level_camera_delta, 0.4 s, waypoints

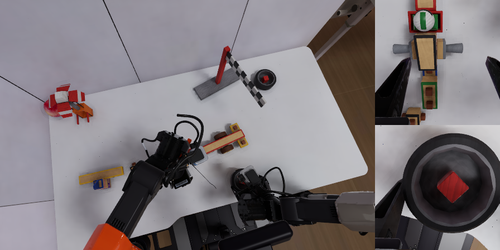R 200 774 10, -25 87 44, 88 0 48, 88. L -10 669 57, 34 93 16, 41 0 -91, 79. Camera 823, 0 96 28, 100 0 0

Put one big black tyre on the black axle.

R501511502501499498483 L494501502499493500501
